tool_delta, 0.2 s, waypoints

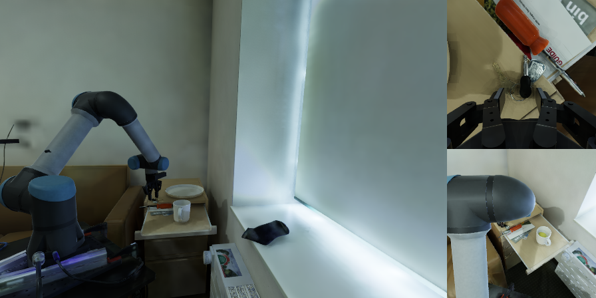R -429 479 1346, 4 100 5, -50 6 -86, 42. Camera 523, 0 13 99, 100 -2 0

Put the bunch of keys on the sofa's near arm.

R500501503499500500460
